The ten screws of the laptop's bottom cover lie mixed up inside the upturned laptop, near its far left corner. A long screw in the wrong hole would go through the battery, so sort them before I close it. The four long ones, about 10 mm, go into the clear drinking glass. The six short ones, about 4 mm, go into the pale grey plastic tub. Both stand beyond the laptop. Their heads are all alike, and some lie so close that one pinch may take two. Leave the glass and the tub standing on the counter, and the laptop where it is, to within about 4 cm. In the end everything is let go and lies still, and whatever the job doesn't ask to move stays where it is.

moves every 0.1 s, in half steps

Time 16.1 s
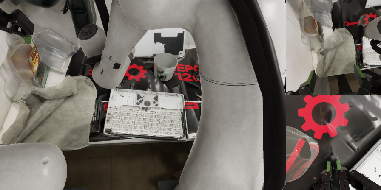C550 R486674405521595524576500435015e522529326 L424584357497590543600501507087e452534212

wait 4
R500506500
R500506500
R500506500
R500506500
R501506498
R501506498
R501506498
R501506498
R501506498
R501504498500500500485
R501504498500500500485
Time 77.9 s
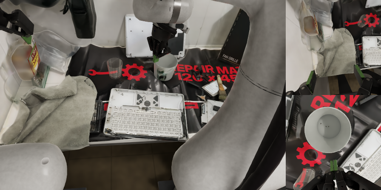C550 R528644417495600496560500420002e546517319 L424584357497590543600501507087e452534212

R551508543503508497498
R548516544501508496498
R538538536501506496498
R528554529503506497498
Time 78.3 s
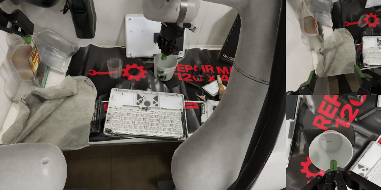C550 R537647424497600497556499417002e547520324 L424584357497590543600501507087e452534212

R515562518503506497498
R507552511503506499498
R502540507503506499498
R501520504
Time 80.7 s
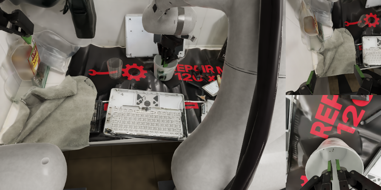C550 R539656427498600499548500413013e546525330 L424584357497590543600501507087e452534212

R476398477497508503500
R465442467499510504500
R454470461499510504500
R443498455499510504500
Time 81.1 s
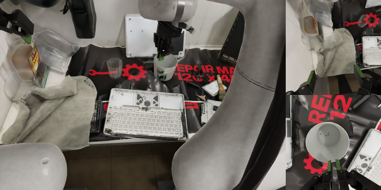C550 R532645421495600498543500410013e546518321 L424584357497590543600501507087e452534212

R443504457499510504500
R448512459499510504500
R448518459499510504500
R448524461499510504500
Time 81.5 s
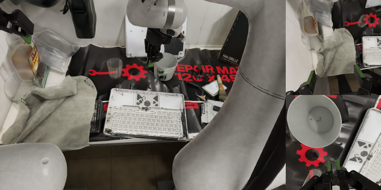C550 R521647413492600496537499407013e545517317 L424584357497590543600501507087e452534212

R448528461499510504500
R452530462501510504500
R452532462501510504500
R452532462501508504500
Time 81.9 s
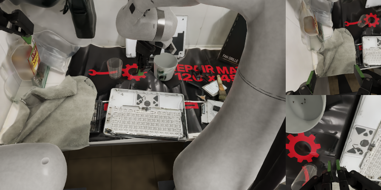C550 R509654403489599496530500405013e542517316 L424584357497590543600501507087e452534212

R449532464499508504500
R450532466501510504500
R450534466501510504500
R471520480501506504500
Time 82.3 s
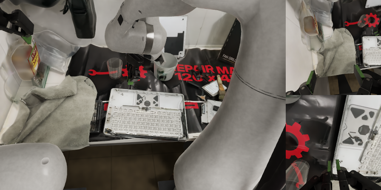C550 R499660396485599496524500403013e539518317 L424584357497590543600501507087e452534212

R475518481499506502500
R476516483499506502500
R466522476499506502500
R479514487
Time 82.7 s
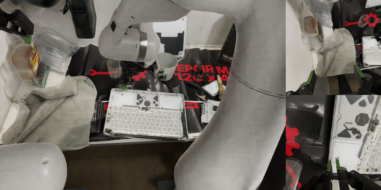C550 R494664392484599496520499402013e537518318 L424584357497590543600501507087e452534212

R490508492
R488508492501502503500
R483510488
R485510489
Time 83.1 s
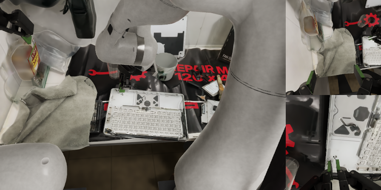C550 R491666390483598496520500402013e536519318 L424584357497590543600501507087e452534212

R490506492
R489506494500504500500
R489508494
R488510492
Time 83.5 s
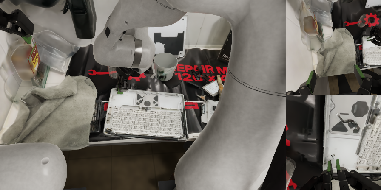C550 R489667389483598496518500402013e535519318 L424584357497590543600501507087e452534212

R493504496
hold
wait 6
R500510500
R499518502
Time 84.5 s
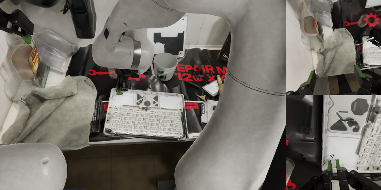C550 R489668388483598497518500402013e534520319 L424584357497590543600501507087e452534212

R499520502
R497514503
R497506501
R497504501
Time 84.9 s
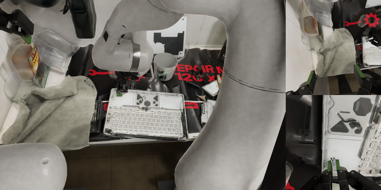C550 R489670388483598497518500402013e533521320 L424584357497590543600501507087e452534212

R497506501499500502487
R497504501499500502487
R499502502500500500489
hold
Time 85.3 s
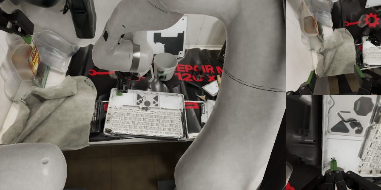C550 R489671388482598497518500402001e534521320 L424584357497590543600501507087e452534212

R500476500
R500450500
R501456498
R504484495
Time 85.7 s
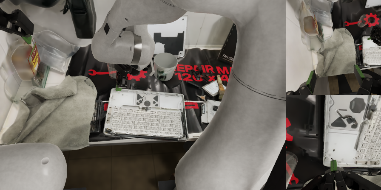C550 R488663389482598497518500402001e536518316 L424584357497590543600501507087e452534212

R503512499
R501506503
hold
hold
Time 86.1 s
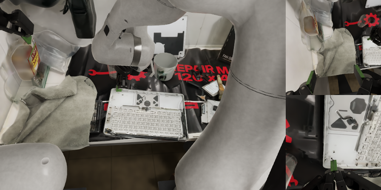C550 R488664389483598497517500402001e535518317 L424584357497590543600501507087e452534212

hold
hold
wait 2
R492514497
R488524498
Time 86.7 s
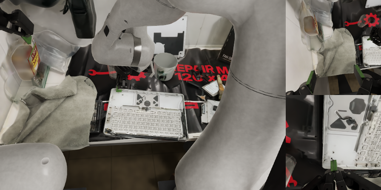C550 R488665388483598496518500402001e535518317 L424584357497590543600501507087e452534212

R487526500
R492518504
R497512503
R497512501
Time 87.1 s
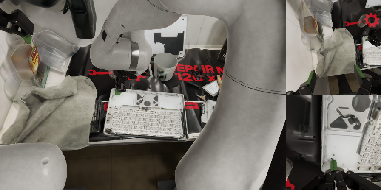C550 R487669388483599497518500402001e533520319 L424584357497590543600501507087e452534212

R497510501
R497504501499500502514
R497500501499500502512
R497500501499500502511
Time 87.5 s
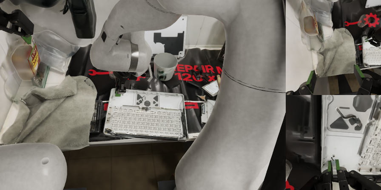C550 R487670388483599497517500402013e533521320 L424584357497590543600501507087e452534212

hold
hold
hold
hold
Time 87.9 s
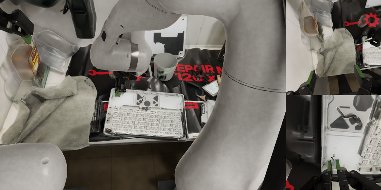C550 R487670388483598496517500402013e533521320 L424584357497590543600501507087e452534212

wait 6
R500488500
R500474500
R501476498
R503490497
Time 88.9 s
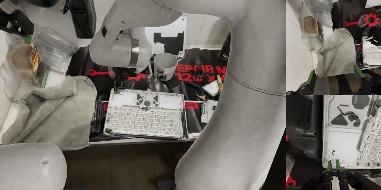C550 R486666388482598496518499402013e534520318 L424584357497590543600501507087e452534212

R505506498
R502504501
hold
hold
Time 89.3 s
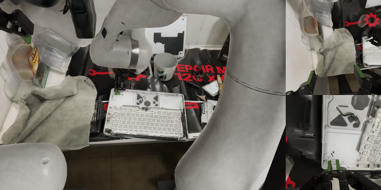C550 R486667388482598496518499402013e534520319 L424584357497590543600501507087e452534212

hold
hold
hold
R506504500500486500500
R510510501500472500500
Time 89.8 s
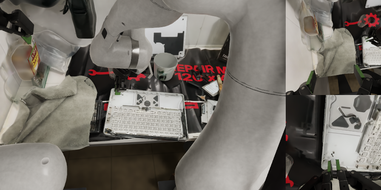C550 R487667388483598496522500402013e534520318 L424584357497590543600501507087e452534212

R509514503500480500500
R501514504
R496512501
R496510499
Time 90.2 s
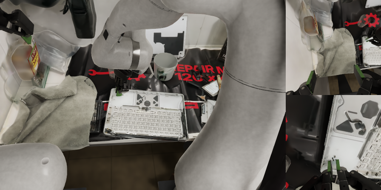C550 R488669388483598495530500405013e534521320 L424584357497590543600501507087e452534212

R499508502
R499506502
R497504501499500502487
R497504501499500502487
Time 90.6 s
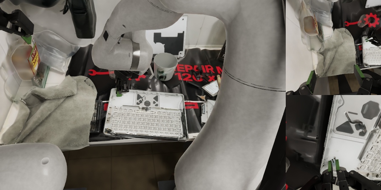C550 R488670388484598495530500405011e534521321 L424584357497590543600501507087e452534212

R497502501499500502489
hold
R497476501
R497452501
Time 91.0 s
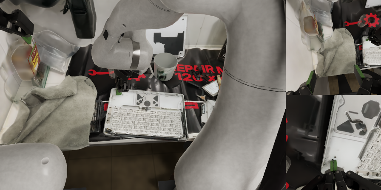C550 R488668389483598495530500405001e534521320 L424584357497590543600501507087e452534212

R501456498
R503484497
R503510499
R499508502
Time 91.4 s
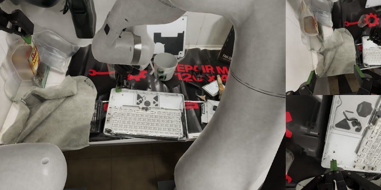C550 R488665388483598494530500405001e535519317 L424584357497590543600501507087e452534212

hold
hold
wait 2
R497484516501484498498
R493466532501468496498
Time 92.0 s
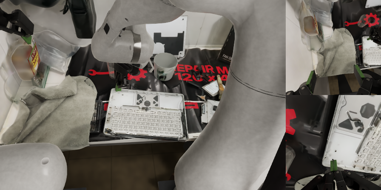C550 R487663390484599494538501407001e536519317 L424584357497590543600501507087e452534212

R492452548502462494498
R494450549502462494498
R494458549501462496498
R491462550501462496498
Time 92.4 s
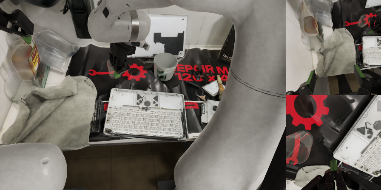C550 R486652400490599492562501422001e536519318 L424584357497590543600501507087e452534212

R492474548501462496498
R490480543503462497498
R490488541503462497498
R493492544503462497498
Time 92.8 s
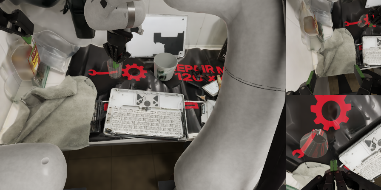C550 R484648408494600493580500440001e535521322 L424584357497590543600501507087e452534212

R491500545503462497498
R488504547504462499498
R489512545504462499498
R492520542503464499498
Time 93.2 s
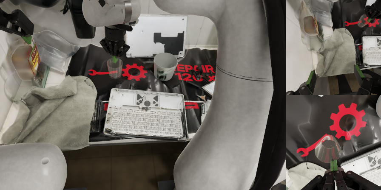C550 R483649418498600495595500468001e533526328 L424584357497590543600501507087e452534212

R493532532503464499498
R492542523504462499498
R496542511506464500498
R498536506504470501498
